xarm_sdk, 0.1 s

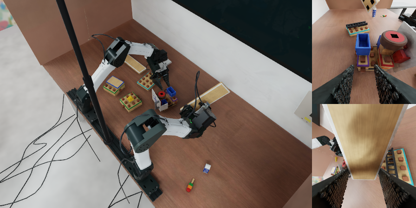R 375 -191 148, 59 67 -46, 33 -71 -62, 63. L 436 66 66, -14 -85 -50, -99 16 0, 45. Camera -168 -549 1070, 38 44 -81, 76 -65 0
right.set_servo_cartesian([374.9, -190.5, 148.2, -126.4, -39.4, -16.2])
right.set_gripper_position(587)
left.set_servo_cartesian([435.5, 66.0, 66.0, 179.5, -59.9, -98.6])
left.set_gripper_position(422)

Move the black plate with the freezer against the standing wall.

right.set_servo_cartesian([374.7, -176.1, 137.3, -125.8, -46.0, -7.9])
right.set_gripper_position(208)
left.set_servo_cartesian([435.7, 65.8, 66.0, 179.7, -59.9, -98.8])
left.set_gripper_position(424)
